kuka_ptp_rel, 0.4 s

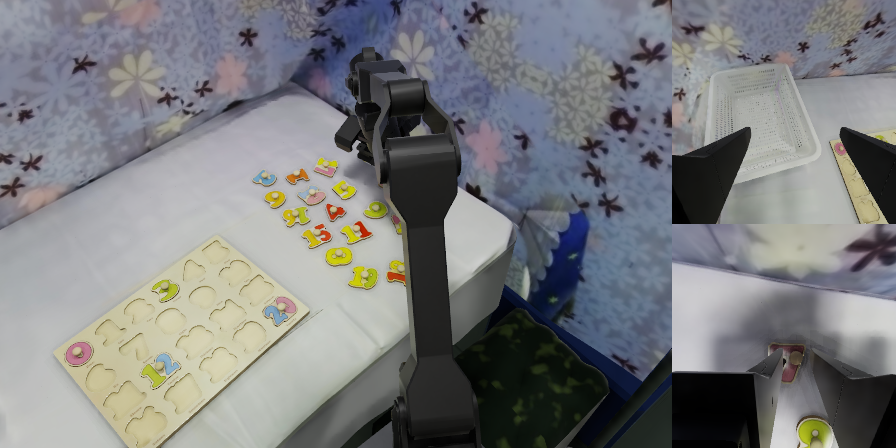R joints -31 133 105 -48 15 42, 408 -521 23, 7 -33 -94, -97 -26 2, 25. L joints 0 70 73 -43 1 0, 353 231 289, 77 -1 -64, 0 -100 1, 86. Camera -126 -18 698, 55 -38 -74, -60 -80 -3

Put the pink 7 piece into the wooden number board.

R: PTP_REL {A1 0.10, A2 0.09, A3 -0.36, A4 0.42, A5 0.02, A6 0.10}
R: GRIP(25.9)
